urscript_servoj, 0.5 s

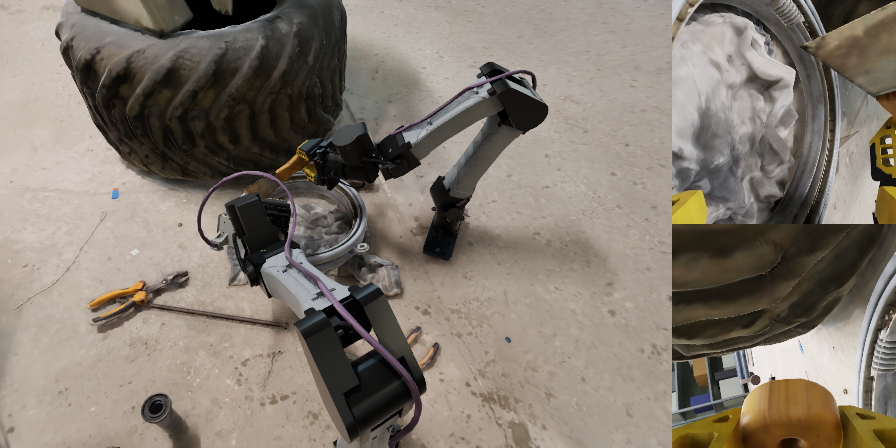R joints 30 70 32 15 39 107, 351 -219 184, 93 -19 -31, -30 10 -95, 35. L joints -37 93 61 -5 22 -63, 328 -21 170, 37 -74 -56, 7 -57 82, 69. Camera 8 420 799, 25 -60 -76, -92 -38 0
servoj([0.5183, 1.2157, 0.5506, 0.2565, 0.6784, 1.8731]) # right
rq_move(160) # right
servoj([-0.6408, 1.6188, 1.0640, -0.0862, 0.3878, -1.1044]) # left
rq_move(69) # left

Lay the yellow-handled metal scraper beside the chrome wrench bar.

rq_move(255) # right
servoj([-0.8525, 1.7110, 1.0802, 0.2521, 0.0013, -1.5500]) # left
rq_move(67) # left
